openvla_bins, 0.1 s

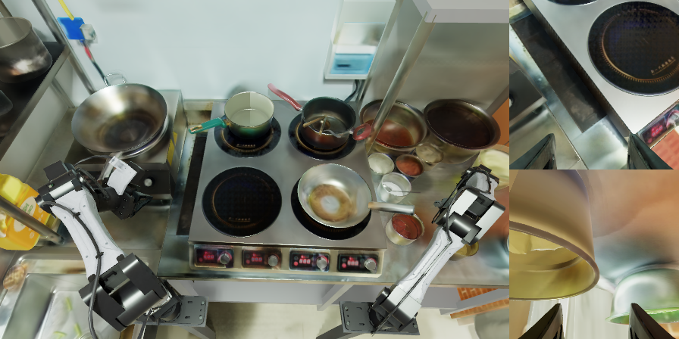R 783 203 1034, 43 78 46, 68 -61 40, 44. L -307 66 779, 44 -5 90, 79 49 -36, 48. Camera 1083, -1 -57 -82

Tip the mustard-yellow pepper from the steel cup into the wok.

129 131 132 128 128 127 115 128 128 128 128 128 128 121
